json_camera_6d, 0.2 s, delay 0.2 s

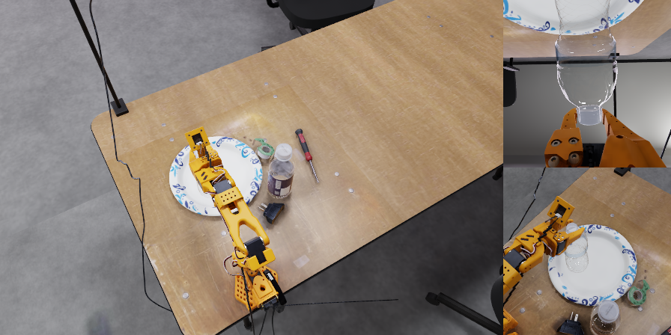R -121 -43 879, -45 -53 72, -88 39 -26, 26. Camera 908, 0 -53 -85
{"arm": {"position": [-0.121, -0.043, 0.879], "rotation": [0.140, 0.753, 0.642, -0.884, 0.387, -0.261], "gripper": 0.026}}

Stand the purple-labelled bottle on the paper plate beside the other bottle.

{"arm": {"position": [-0.118, -0.034, 0.865], "rotation": [0.153, 0.759, 0.633, -0.876, 0.401, -0.269], "gripper": 0.064}}
